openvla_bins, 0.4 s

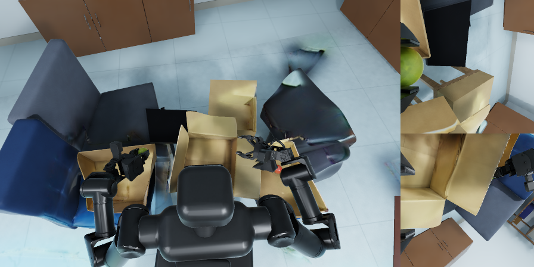R 179 52 1108, -85 -20 49, 12 -97 -19, 65. L -293 93 1221, 43 -42 80, 90 11 -43, 52. Camera 1401, -2 -50 -87

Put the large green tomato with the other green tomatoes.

95 116 123 144 117 111 163 158 110 103 136 150 137 110
